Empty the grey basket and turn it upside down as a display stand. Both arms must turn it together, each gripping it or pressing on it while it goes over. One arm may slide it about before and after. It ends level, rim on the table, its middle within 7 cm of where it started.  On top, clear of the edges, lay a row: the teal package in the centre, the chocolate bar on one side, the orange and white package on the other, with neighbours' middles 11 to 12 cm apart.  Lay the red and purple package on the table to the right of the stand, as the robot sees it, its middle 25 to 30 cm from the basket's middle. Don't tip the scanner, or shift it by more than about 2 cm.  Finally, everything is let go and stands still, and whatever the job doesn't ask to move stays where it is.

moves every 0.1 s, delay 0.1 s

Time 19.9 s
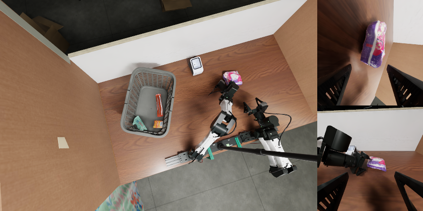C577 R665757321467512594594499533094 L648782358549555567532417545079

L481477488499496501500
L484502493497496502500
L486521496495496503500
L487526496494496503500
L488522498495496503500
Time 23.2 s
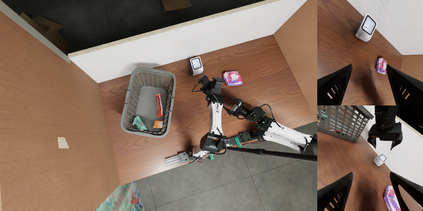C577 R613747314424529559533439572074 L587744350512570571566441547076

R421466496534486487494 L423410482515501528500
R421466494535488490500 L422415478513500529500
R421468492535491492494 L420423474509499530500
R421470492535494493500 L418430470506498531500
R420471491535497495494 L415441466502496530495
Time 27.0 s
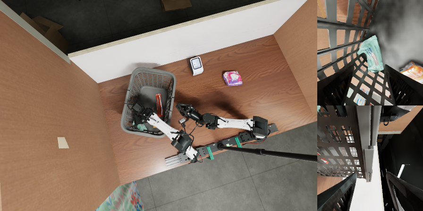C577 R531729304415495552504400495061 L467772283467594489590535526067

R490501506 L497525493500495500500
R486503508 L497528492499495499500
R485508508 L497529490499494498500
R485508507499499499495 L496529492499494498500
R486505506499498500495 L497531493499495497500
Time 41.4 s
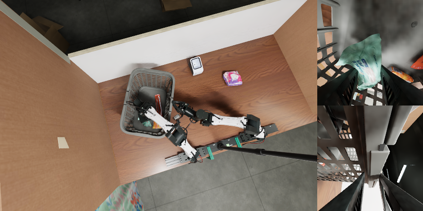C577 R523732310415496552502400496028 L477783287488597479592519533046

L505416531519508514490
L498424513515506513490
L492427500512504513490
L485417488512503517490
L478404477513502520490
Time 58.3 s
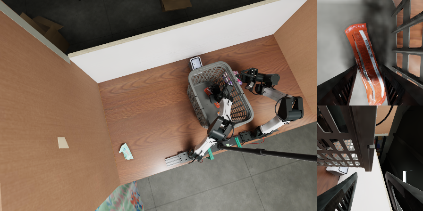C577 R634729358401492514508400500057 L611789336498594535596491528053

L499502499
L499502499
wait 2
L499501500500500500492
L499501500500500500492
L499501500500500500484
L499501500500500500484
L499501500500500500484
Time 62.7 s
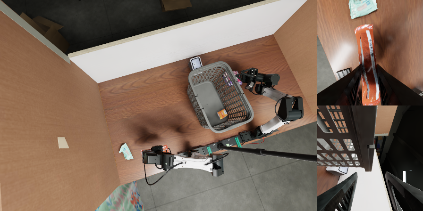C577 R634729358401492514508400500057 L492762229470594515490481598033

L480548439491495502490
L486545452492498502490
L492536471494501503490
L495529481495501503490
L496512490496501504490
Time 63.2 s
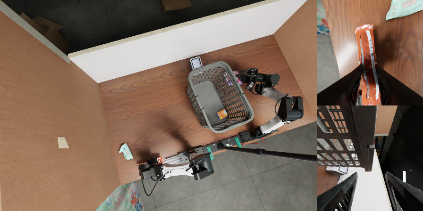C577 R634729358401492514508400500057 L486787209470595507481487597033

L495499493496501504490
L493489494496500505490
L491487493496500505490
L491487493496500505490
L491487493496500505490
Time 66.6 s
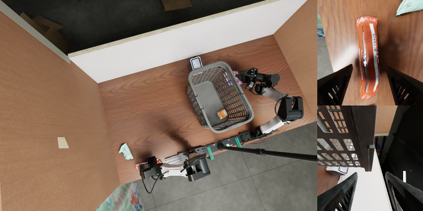C577 R634729358401492514508400500057 L484794207466594504482489598074

L501496500
L500484500
L500473500
L493458502499501503500
L484445502498503508500
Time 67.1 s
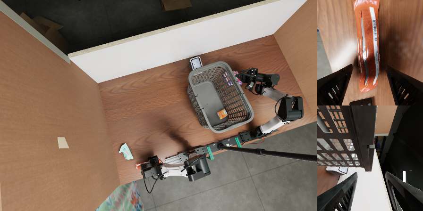C577 R634729358401492514508400500057 L489794208474596506481489598074

L488438516497509509500
L495436531497514509500
L505432550498523510500
L511428561499529511500
L518427568500534513500
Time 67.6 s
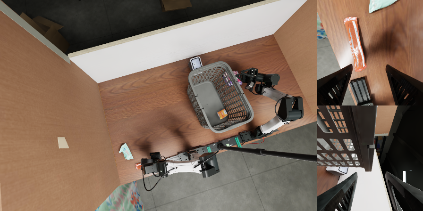C577 R634729358401492514508400500057 L492775219473596509498490599074

L522428571502536516500
L529430572505538517500
L535432573507540517500
L541433571510541518500
L547434568511542517500
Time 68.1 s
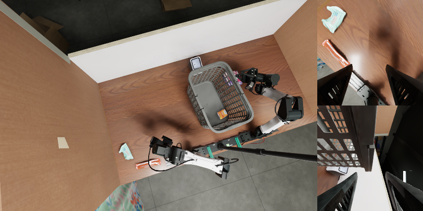C577 R634729358401492514508400500057 L505751248468591526549493587074

L552435562513542517500
L555436559515542516500
L559439554516542514500
L563440550516543513500
L567444545516543512500
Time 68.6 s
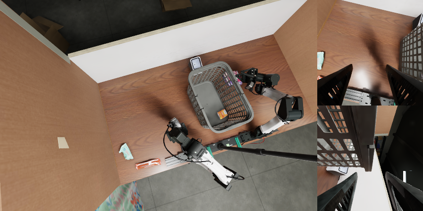C577 R634729358401492514508400500057 L523732271473581553587496550074

L571446541516544511500
L574451537516544509500
L574454536516544508500
L573465532513542506500
L571475529510540505500
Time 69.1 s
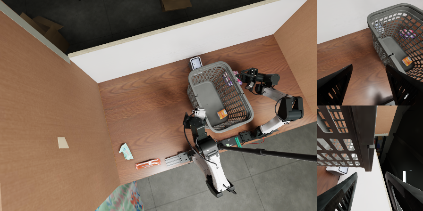C577 R634729358401492514508400500057 L554714290505566575599507487074

L572487525507539505500
L574493523506539506500
L578506520503539507500
L579514519502539507500
L573527516500535507500
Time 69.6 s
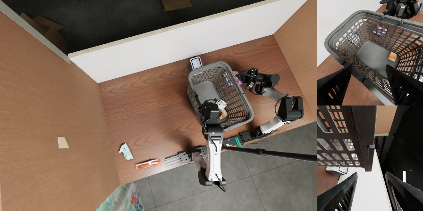C577 R634729358401492514508400500057 L583717302538568563578514438074

L567535513498532507500
L559546504496528506500
L553558498492525506500
L545571486488522504500
L542577479487521503500
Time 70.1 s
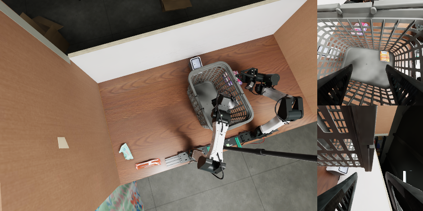C577 R634729358401492514508400500057 L608738308550577540547514413074

L535576473487518502500
L530572472488515501500
L523555477491510499500
L518541483493507498500
L513519489496504497500
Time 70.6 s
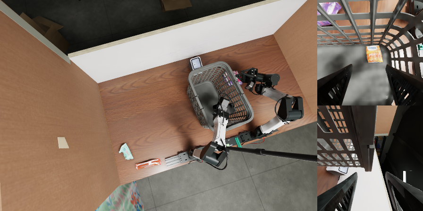C577 R634729358401492514508400500057 L619769300551584518531502405074

L510506492497503497500
L508499494498503497500
L508497495499503496500
L508497495499502496500
L508497495499502497500
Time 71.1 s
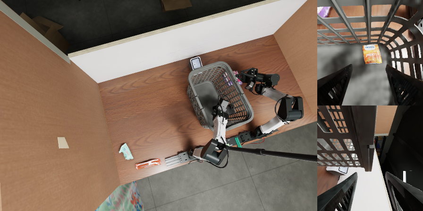C577 R634729358401492514508400500057 L620773299551584516529501404074

L506498494498502498500
L504498496
L501499498
hold
hold
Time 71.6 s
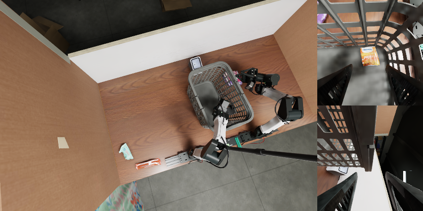C577 R634729358401492514508400500057 L621773298554583514527499404074

hold
hold
hold
L503507502
L506515503499499499500
L510524503498498499500
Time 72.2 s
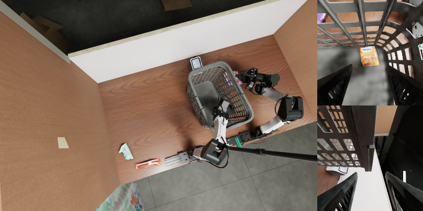C577 R634729358401492514508400500057 L622773298554583514527499404074

L509530500495497500500
L509530499494497500500
L509528500494496500500
L507525500496497500500
L506524499497498500500
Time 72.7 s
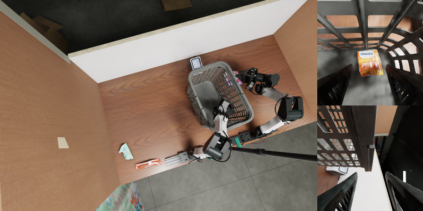C577 R634729358401492514508400500057 L626783300555583513528496404074

L503519499
L502516499
L501511499499498500492
L500509499499499500492
L499507498499499501490
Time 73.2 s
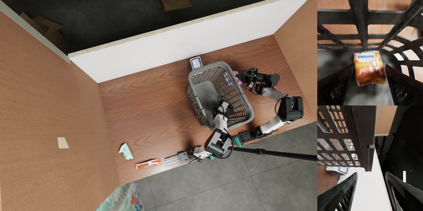C577 R634729358401492514508400500057 L628788300555583512529495404069

L499506499499499501493
L499505499
L499505499
L499505499
L499505499
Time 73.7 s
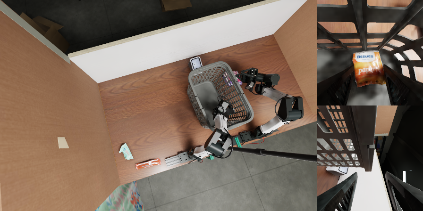C577 R634729358401492514508400500057 L628789300555583512529494405061

L499505499
L498504499
L498504499
L498503499
L498503499
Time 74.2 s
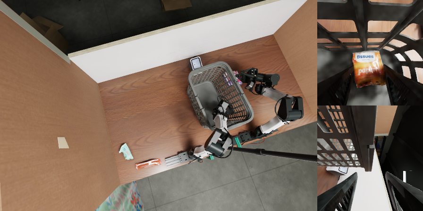C577 R634729358401492514508400500057 L628789300555583512530494405061

L498502499
L499501499
L499501500
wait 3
L499500500500500500492
L499500500500500500492
L499500500500500500484
L499500500500500500484
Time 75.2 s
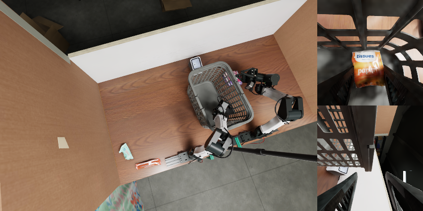C577 R634729358401492514508400500057 L628790300555583512530494405056

L499500500500500500492
L499500500500500500492
L495488502500499501492
L491475503501498501490
L483455508503496503490
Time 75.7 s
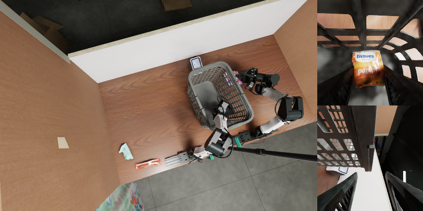C577 R634729358401492514508400500057 L627790299554584510530492405056

L479436518508494503490
L474407531517492502490
L470388536522490502490
L468377533527489500490
L467376529529489498490
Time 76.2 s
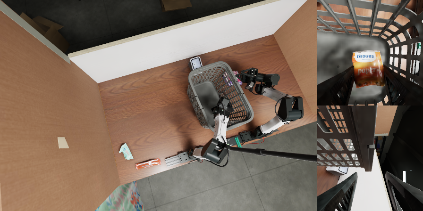C577 R634729358401492514508400500057 L616773298543590511539493408056

L466379521529489495490
L465381516530489493490
L462395509527488492490
L459407503524487492490
L451423495520483493490
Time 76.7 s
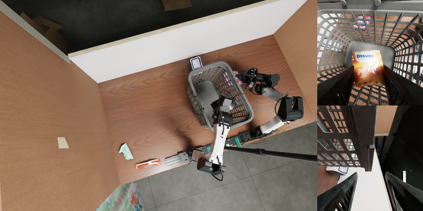C577 R634729358401492514508400500057 L599730305540579546556518419056

L445432490517481493490
L436442482514476494490
L430448478512472494490
L423463471508467495490
L418473468506463495490
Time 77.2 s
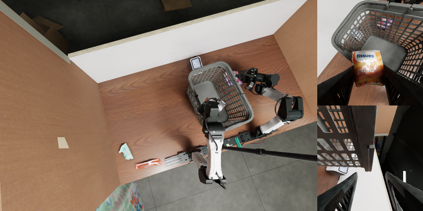C577 R634729358401492514508400500057 L571715300523573565581523446056

L417488464502460496490
L418501462499459496490
L420514458496459495490
L420522455494459494490
L422526449494459493490
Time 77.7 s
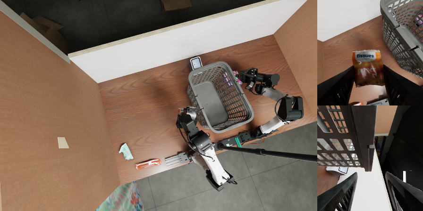C577 R634729358401492514508400500057 L534719285488577562599516500056

L424528447494459492490
L426531444495461491490
L427531443497462492490
L430530439499464493490
L433530437500466494490
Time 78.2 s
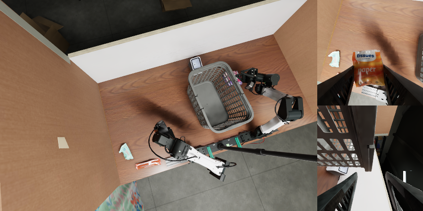C577 R634729358401492514508400500057 L501735261470587539584506553056

L437531433502468496490
L439532431503469497490
L444533429505471499490
L446533428506473500490
L450535428507476502490
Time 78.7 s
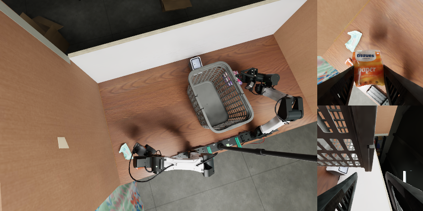C577 R634729358401492514508400500057 L474753230462590523552500586056

L450536430508479504490
L451538434508482507490
L451539436507484509490
L458537449506488509490
L465535460506492509490
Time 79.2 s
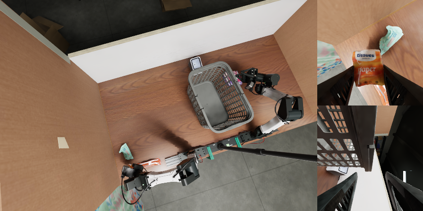C577 R634729358401492514508400500057 L455777199454588514524497597056

L473525476504496509490
L480520486504498508490
L487507495503499506490
L493499499504500504490
L494493499503500504490
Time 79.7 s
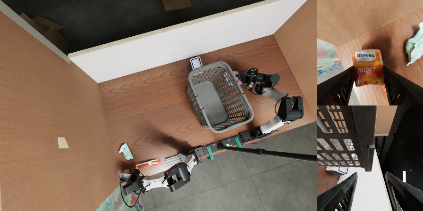C577 R634729358401492514508400500057 L449791191450586513518496598056

L493490499503500505490
L493490498502500504490
L493490498502499504490
L493491498502499504490
L494491498501500504490
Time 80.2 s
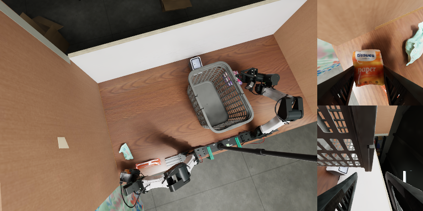C577 R634729358401492514508400500057 L448791191449585514518494598056

L495492499
L496494499
L496494499
L496494499
L497494498
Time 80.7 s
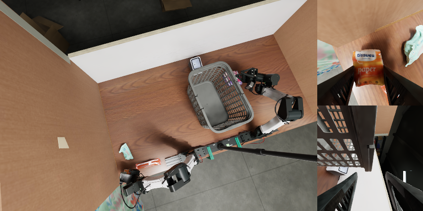C577 R634729358401492514508400500057 L448791191448584516518493598055

L497495499
L497495499
L498495499
L498496499
L499497500
L500498500
hold
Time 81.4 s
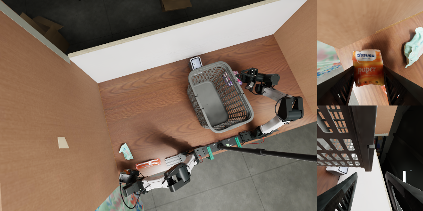C577 R634729358401492514508400500057 L447790191447583515518494598055

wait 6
L500504500
L500510500
L502517501
L506524502501500497490
L509529504502500495490
L512533505503500493490
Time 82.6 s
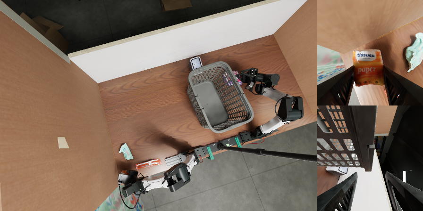C577 R634729358401492514508400500057 L444788189442580513519497598055

L512532505503500493532
L513532505503500492532
L513532505503500492518
L513532505503500492500
L513532505503500492500
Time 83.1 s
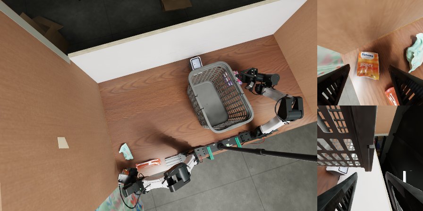C577 R634729358401492514508400500057 L444788189441580513519498598086

L513532505503500492500
L511524505503500493500
L507509503501500496500
L503488501
L501475500
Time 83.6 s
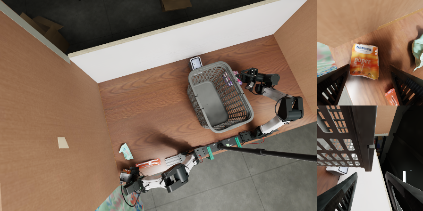C577 R634729358401492514508400500057 L447796191447583515518494598086

L498461502499501502500
L494446503499502506500
L493434513499506513496
L493428523500510517500
L501431550503519521495
